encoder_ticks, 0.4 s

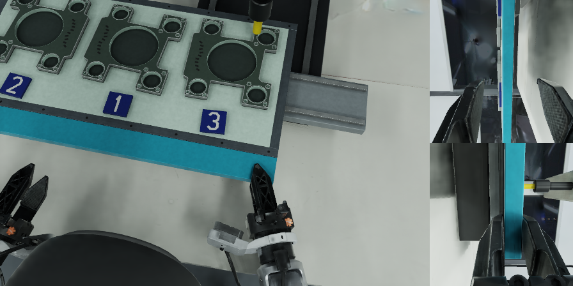R joints 11 -18 17 -37 -77 -1 10, 275 -74 113, 93 38 -2, 2 1 100, 14. L joints 49 44 15 -29 49 -12 26, 199 244 114, 98 -17 -1, -1 1 -100, 46. Camera 70 -55 682, 39 9 -92, 21 -98 0
2178,1844,2242,1627,1172,2040,2157,14,2602,2544,2223,1716,2601,1915,2349,46

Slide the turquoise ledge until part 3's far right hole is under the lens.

2167,1868,2280,1623,1135,2044,2173,2,2602,2544,2223,1717,2601,1915,2349,47
